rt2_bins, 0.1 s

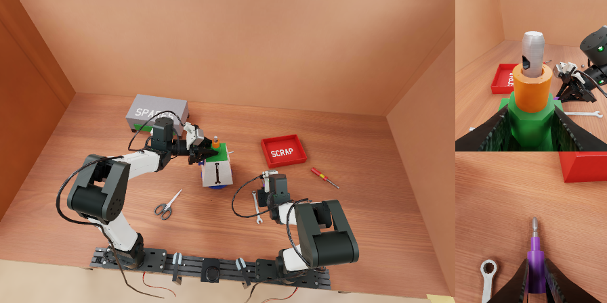R 295 -185 22, 64 13 -76, 22 -98 1, 14. L 353 23 201, 21 -96 -18, -98 -21 1, 34. Camera -132 -47 920, 55 3 -83, 9 -100 2

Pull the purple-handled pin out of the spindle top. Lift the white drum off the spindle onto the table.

0 128 128 128 128 128 128 255 128 128 128 128 128 128 195
